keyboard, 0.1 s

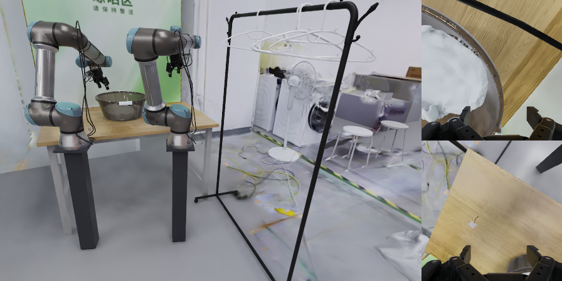R -242 247 1786, -7 96 28, -52 21 -83, 88. L -805 405 1933, 18 94 29, -85 0 53, 88. Camera 1304, 2 38 93, 100 -6 0

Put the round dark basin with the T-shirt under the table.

R> a24 f14 k1 q7 l3
